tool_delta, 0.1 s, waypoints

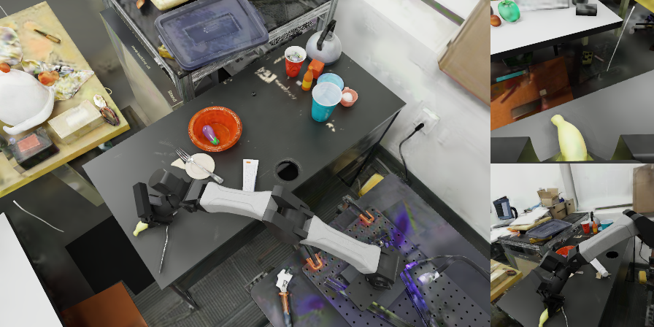R -278 1054 346, -79 57 -24, -29 0 96, 26. Camera 1071, 1 89 46, 100 -1 0

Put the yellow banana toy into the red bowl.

R512502494500500500494
